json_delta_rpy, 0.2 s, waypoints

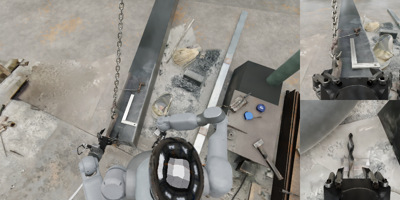R 335 -1 125, -5 6 -100, 62 79 1, 48. L 303 337 404, 79 -21 -58, -27 -96 -1, 97. Camera 19 57 1546, 41 2 -91, 1 -100 -2

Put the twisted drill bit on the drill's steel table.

{"right": {"position": {"x": -1.8, "y": -0.3, "z": -5.1}, "rotation": {"roll": -0.5, "pitch": 0.0, "yaw": -0.4}}}
